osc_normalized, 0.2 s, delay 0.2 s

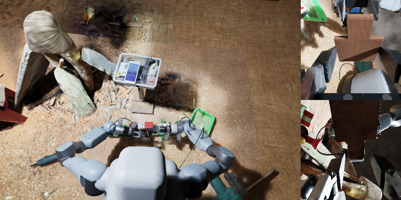R 334 -16 287, -8 100 1, -50 -5 86, 37. L 297 -3 265, -15 -98 -13, -50 -4 86, 58. Camera 25 -30 1568, 40 1 -92, 3 -100 0

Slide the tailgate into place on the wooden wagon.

[0.003, -0.039, -0.001, 0.000, 0.000, 0.000, 0.25, 0.000, 0.000, 0.000, 0.000, 0.000, 0.000, 0.65]
